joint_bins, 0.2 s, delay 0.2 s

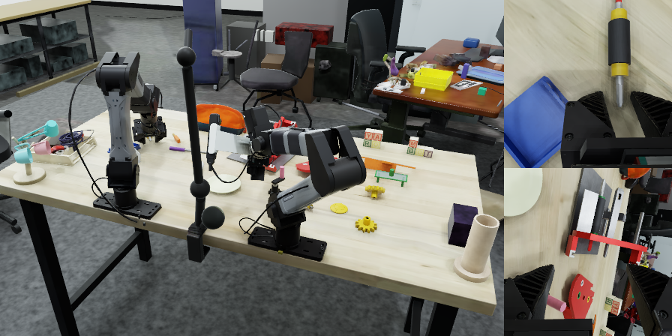R joints 49 44 24 -13 21 -72, 242 -74 127, 77 36 -53, 51 14 85, 93. L joints 17 100 50 -1 -13 -16, 397 420 18, 50 40 -77, 62 -78 1, 37. Camera -879 -484 740, 81 31 -49, 36 -93 0

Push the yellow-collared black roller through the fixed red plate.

128 128 128 128 128 128 255 128 128 128 128 128 128 101
